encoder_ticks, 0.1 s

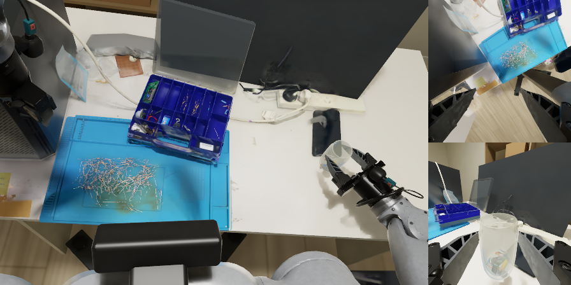R joints 43 35 -62 -83 58 -24 47, 360 -445 116, 88 45 -14, 46 -88 8, 56. L joints -80 -69 83 -107 -110 58 -42, 345 232 310, 0 0 -100, -58 -81 -1, 83. Camera 1 0 843, 47 -16 -87, -7 -99 14
2539,2448,1337,1099,2711,1780,2586,56,1138,1257,2987,831,793,2712,1572,83

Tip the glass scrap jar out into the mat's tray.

2608,2372,1294,1072,2674,1775,2574,44,1138,1257,2987,831,793,2712,1572,83
